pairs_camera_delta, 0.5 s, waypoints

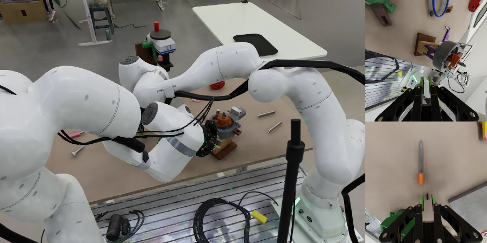R -183 44 1153, 1 76 66, 4 -65 75, 26. L 125 80 950, 63 29 72, 31 -94 10, 18. Camera 834, 0 -75 -66

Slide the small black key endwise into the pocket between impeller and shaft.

R: position x=+0 y=+18 z=+15 rotation rx=+0.9 ry=-0.7 rz=-0.7 grip=+1 | L: grip=+1
